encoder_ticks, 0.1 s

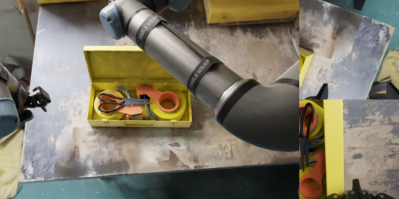R joints -58 -123 -65 -88 95 -50, 640 -27 185, -15 2 -99, 98 -15 -15, 0. L joints -68 -81 -116 -72 90 -175, 431 334 201, 0 0 -100, -28 96 0, 88. Camera 83 23 957, 42 -4 -91, -13 -99 -1
1390,644,1303,1048,3134,1482,0,1273,1121,725,1228,3071,58,88

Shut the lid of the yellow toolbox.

1424,725,1197,1092,3128,1517,0,1273,1121,725,1228,3071,58,88
